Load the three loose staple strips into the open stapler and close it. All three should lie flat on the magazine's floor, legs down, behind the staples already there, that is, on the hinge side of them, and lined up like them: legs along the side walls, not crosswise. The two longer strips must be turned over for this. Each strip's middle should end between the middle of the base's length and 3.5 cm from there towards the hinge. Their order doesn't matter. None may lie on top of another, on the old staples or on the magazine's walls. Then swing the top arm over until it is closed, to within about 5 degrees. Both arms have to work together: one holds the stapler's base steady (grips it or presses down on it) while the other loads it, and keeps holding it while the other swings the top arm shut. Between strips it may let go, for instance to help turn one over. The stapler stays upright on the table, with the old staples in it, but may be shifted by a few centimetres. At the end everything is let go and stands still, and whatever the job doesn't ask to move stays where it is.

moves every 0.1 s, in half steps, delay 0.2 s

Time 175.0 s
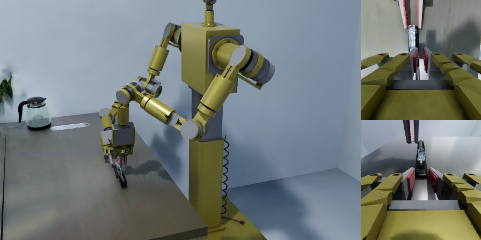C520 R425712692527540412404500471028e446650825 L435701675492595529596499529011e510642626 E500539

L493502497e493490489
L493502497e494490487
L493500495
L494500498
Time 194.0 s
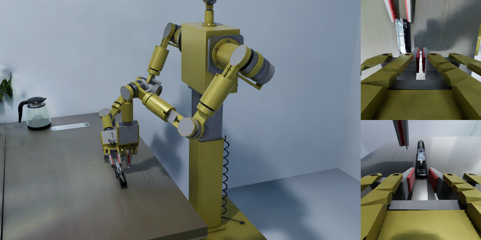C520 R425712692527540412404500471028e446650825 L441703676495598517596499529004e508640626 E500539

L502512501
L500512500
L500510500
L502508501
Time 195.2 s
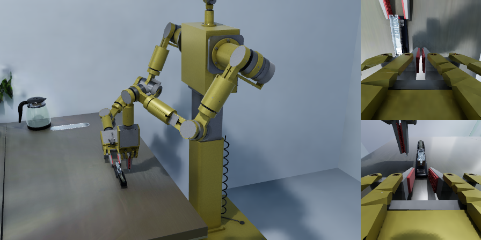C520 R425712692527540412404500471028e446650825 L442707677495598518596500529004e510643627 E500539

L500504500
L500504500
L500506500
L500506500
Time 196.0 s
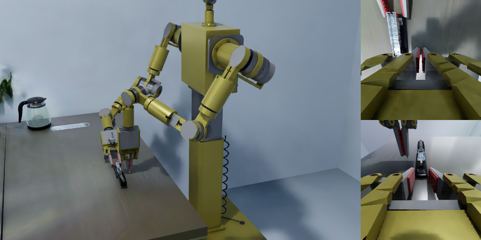C520 R425712692527540412404500471028e446650825 L442709677495598518596499529004e510643628 E500539

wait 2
L499502502
L500504500
hold
L500504500
L499504502
L500504500
L500504500
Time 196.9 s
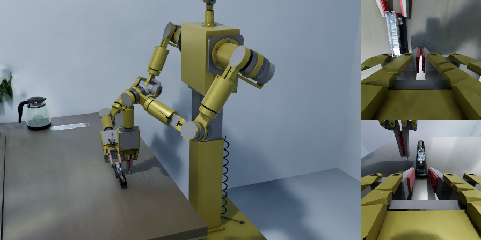C520 R425712692527540412404500471028e446650825 L442710677495598518596500529004e511644628 E500539

L500504500
hold
L500504500
L500504500
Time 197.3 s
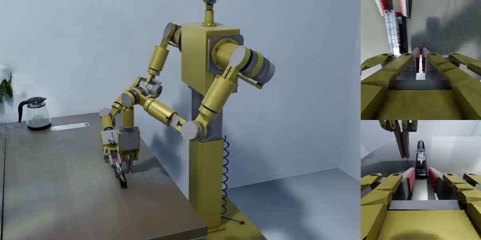C520 R425712692527540412404500471028e446650825 L442710677495598518596500529004e511644628 E500539

L500504500
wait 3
L500500500
hold
hold
L500500500500500500515
L500500500500500500515
L500500500500500500513
hold
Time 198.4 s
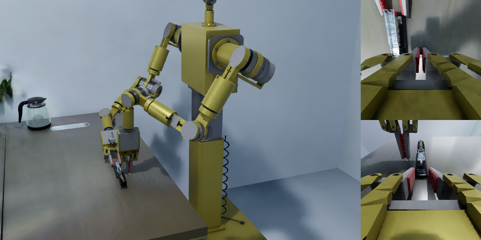C520 R425712692527540412404500471028e446650825 L441711677495598518596500529010e511644628 E500539

hold
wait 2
L504500501500500500509
L506500502500500500509
L504502501500500500507
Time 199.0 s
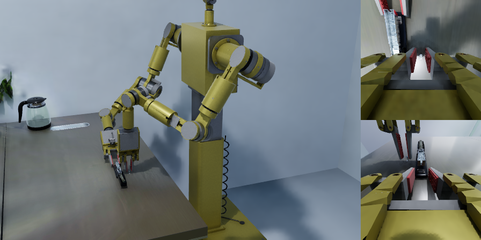C520 R425712692527540412404500471028e446650825 L442711677495598518596500529019e511644628 E500539

L504500501
L506500502
L506500500
L506502500
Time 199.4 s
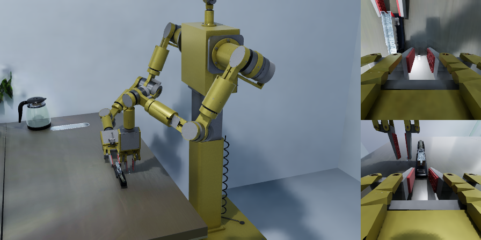C520 R425712692527540412404500471028e446650825 L443711678495598518596500528026e511645628 E500539

L504502501
L504500501
L504498500
L506500502
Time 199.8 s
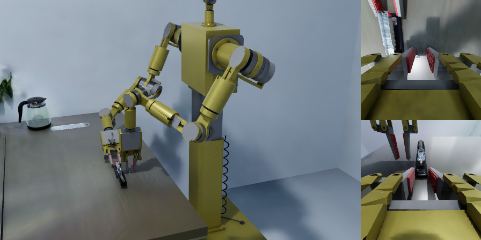C520 R425712692527540412404500471028e446650825 L444711678495598518596500528026e512645628 E500539

Le505508508
L504500501e505508510
L504500501
L504500501
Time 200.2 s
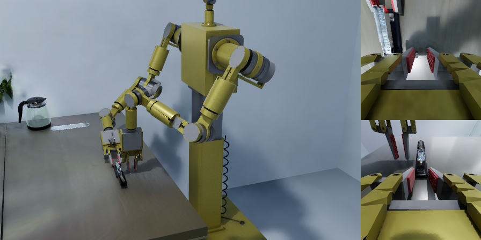C520 R425712692527540412404500471028e446650825 L445711678495598518596499529026e513646628 E500539

hold
L504500501
L504500500
L504500501
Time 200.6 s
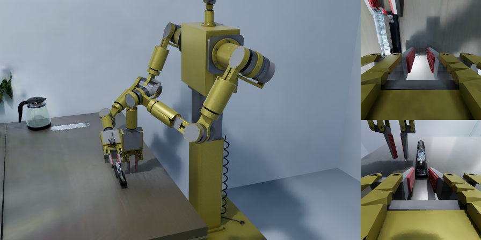C520 R425712692527540412404500471028e446650825 L445711678495598518596499529026e513647629 E500539

hold
hold
hold
hold
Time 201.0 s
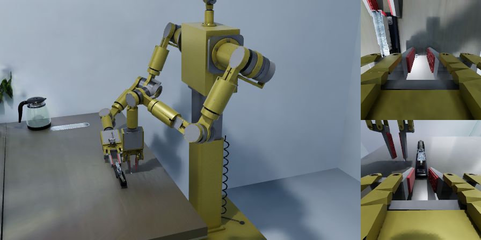C520 R425712692527540412404500471028e446650825 L446711679495598518596500528026e514647629 E500539

hold
L504498501
L506498502
hold
L503500499
L504498501
hold
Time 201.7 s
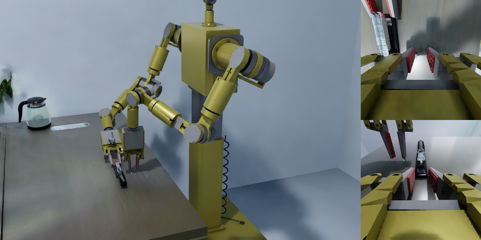C520 R425712692527540412404500471028e446650825 L446710679495598518596500528026e514647629 E500539

L504500501
L504500500
L504500500
L504500501
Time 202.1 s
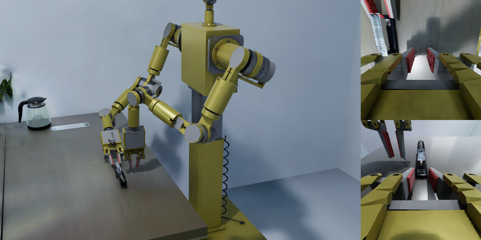C520 R425712692527540412404500471028e446650825 L447710679495598518596500528026e514647629 E500539

L504500501
L504500501
L504500501
L504500501
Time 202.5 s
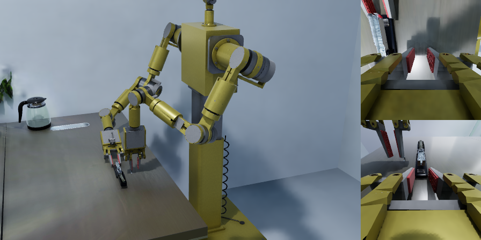C520 R425712692527540412404500471028e446650825 L448710680495598518596500528026e515648629 E500539

L504500501e507508511
Le505508510
hold
hold
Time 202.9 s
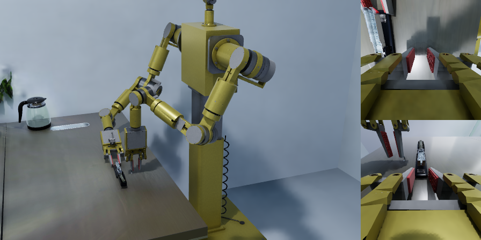C520 R425712692527540412404500471028e446650825 L449710679495598517596499529026e516649629 E500539

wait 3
L498496499499490497500
L496492499498478495500
L496494499498470495500
L496498499496466494500
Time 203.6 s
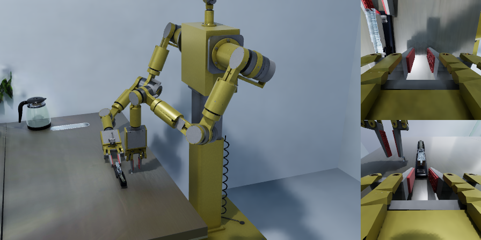C520 R425712692527540412404500471028e446650825 L449709679496598517594498533026e515649631 E500539

L494498498496466494500
L494500500496468492500
L494500500496468492500e483488505
L494498500496466494500e484486498
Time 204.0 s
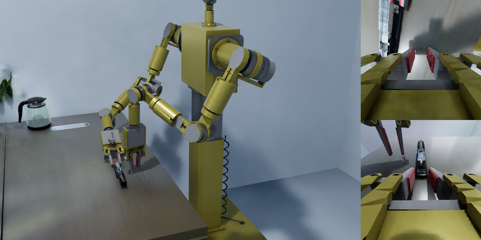C520 R425712692527540412404500471028e446650825 L448709678496599513583496556026e514649635 E500539

L493498495496466494500
L495500496496466492500
L494500498496466492500
L494500500496466492500e482484502
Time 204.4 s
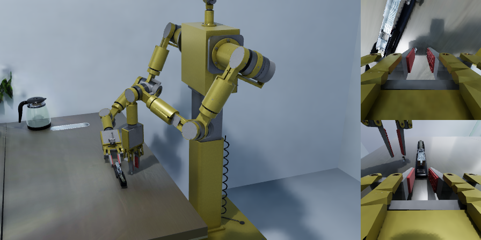C520 R425712692527540412404500471028e446650825 L447709678499600509564493576026e511647637 E500539

L494500498496468494500e481482495
L492498493496468494500
L495498496496466492500
L494500498496468492500
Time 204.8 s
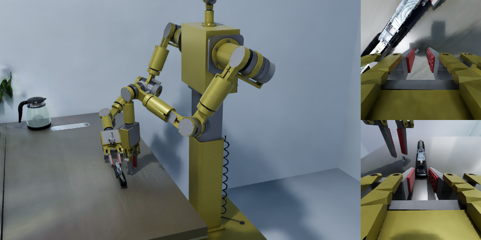C520 R425712692527540412404500471028e446650825 L446709677503600507542493590026e508644639 E500539

L496500500499482497500e486484486
L496498499499482497500e484482479
L496500492496476494500
L496500499498480495500
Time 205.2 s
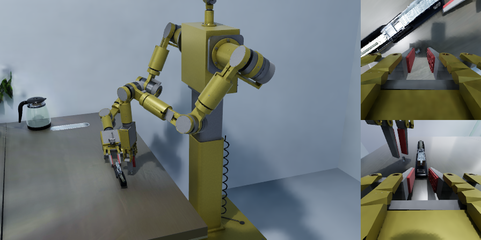C520 R425712692527540412404500471028e446650825 L445709677505600506522493597026e505642641 E500539

L496498500497480497500
L496500499496476494500e484480492
L496500499498478495500e482478485
L495498492497478497500
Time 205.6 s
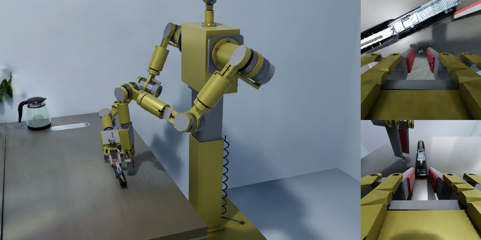C520 R425712692527540412404500471028e446650825 L444709677508600505505495600026e503639641 E500539

L495500496498476495500
L496500499498478495500
L496498499497478497500e488482493
L496500499498476495500e485478490
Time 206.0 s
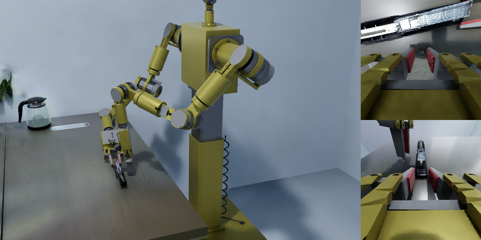C520 R425712692527540412404500471028e446650825 L444709676512599504487497599026e500636641 E500539

L496500494496478494500
L498498499499490497500
hold
hold
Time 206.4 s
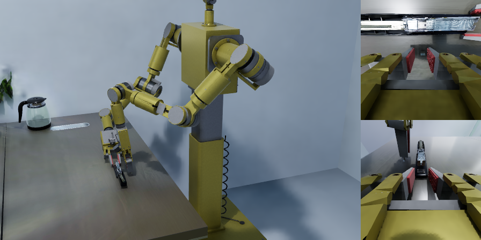C520 R425712692527540412404500471028e446650825 L443709675514599504472501596026e498633640 E500539

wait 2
L500504500
L500506500
L500504500
L499504502
L499506502e494492487
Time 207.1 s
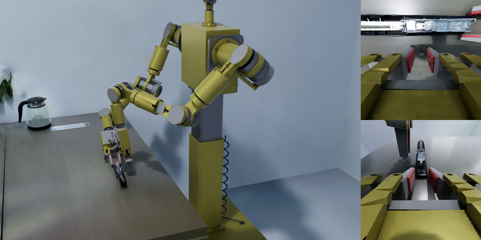C520 R425712692527540412404500471028e446650825 L443709675514599504471500596026e498633640 E500539

L500506500e495490485
L500504496
hold
L500504500
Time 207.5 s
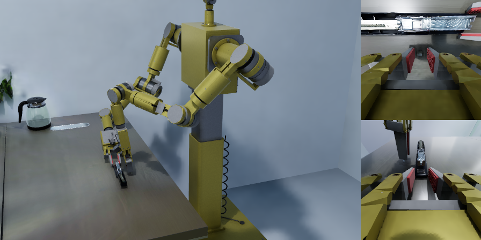C520 R425712692527540412404500471028e446650825 L443710677514599505472499596026e497632639 E500539

L499506502
L499506502
L500504500
L502504501
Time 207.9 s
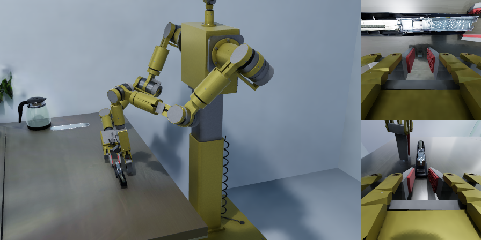C520 R425712692527540412404500471028e446650825 L443711676514599505472499596026e497632639 E500539

L500504500
L500504500
L500506500
L500506500
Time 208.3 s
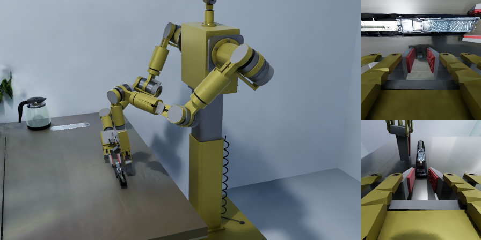C520 R425712692527540412404500471028e446650825 L442711676514599505472500596026e497632639 E500539

L500504500
L500504500
L500504500
L500506500
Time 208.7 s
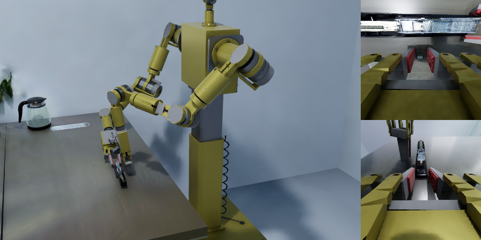C520 R425712692527540412404500471028e446650825 L442712676514599505471500596026e498632639 E500539

L502506501
L502504501
L500504500
L500506500
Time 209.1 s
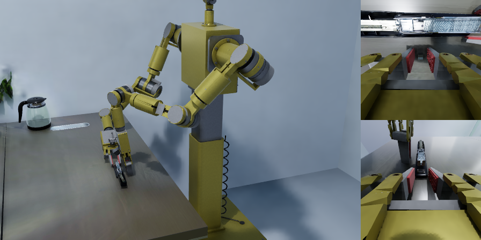C520 R425712692527540412404500471028e446650825 L442713676514599504471500596026e498632639 E500539

L500500500
L500500500
L500500500
L502498501
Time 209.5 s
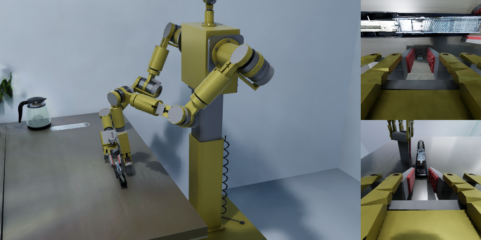C520 R425712691527540412404500471028e446650825 L442713676514599504471500596026e498632639 E500539

L503496499
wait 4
L500502500500500500490
L500502500500500500490
L500500500500500500493
